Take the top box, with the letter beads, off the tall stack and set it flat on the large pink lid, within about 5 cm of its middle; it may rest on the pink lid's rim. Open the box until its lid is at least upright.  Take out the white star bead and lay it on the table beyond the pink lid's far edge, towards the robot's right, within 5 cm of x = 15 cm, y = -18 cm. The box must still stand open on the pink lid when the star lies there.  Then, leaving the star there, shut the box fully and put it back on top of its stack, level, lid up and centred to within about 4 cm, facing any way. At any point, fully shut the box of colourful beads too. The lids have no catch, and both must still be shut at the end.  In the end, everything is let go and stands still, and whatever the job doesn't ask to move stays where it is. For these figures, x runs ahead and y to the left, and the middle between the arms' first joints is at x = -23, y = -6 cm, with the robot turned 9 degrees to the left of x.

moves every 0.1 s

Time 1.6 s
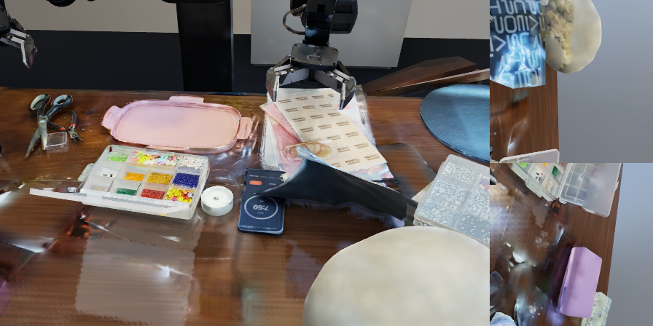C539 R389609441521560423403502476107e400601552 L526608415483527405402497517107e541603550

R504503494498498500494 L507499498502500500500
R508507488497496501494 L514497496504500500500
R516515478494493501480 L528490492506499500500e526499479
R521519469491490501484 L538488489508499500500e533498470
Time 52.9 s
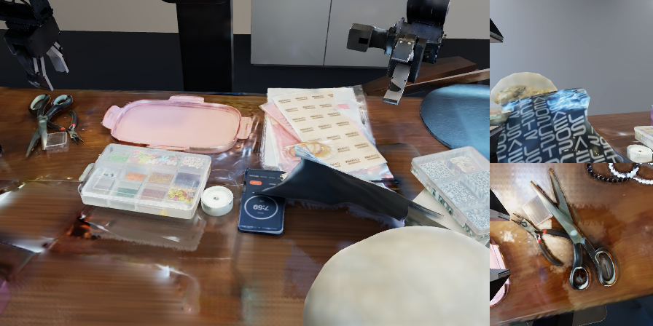C539 R406621462507598520532479592050e353524489 L566606434456500410500600500080e601549547

done
